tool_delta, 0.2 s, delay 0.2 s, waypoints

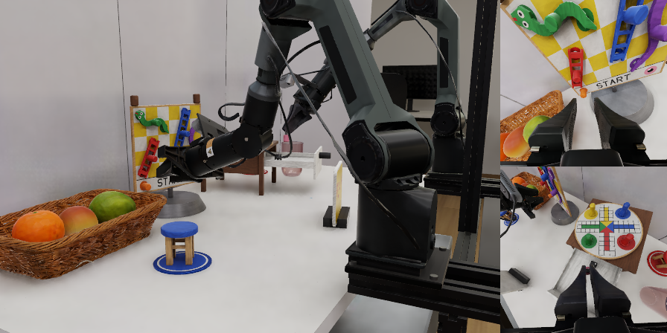R 99 116 1203, -62 75 -23, -25 9 96, 6. L -169 183 928, -78 39 49, 62 40 67, 29. Camera 282, 0 18 98, 100 0 0

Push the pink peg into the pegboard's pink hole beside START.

R530478501512502523494 L540510460481519509506
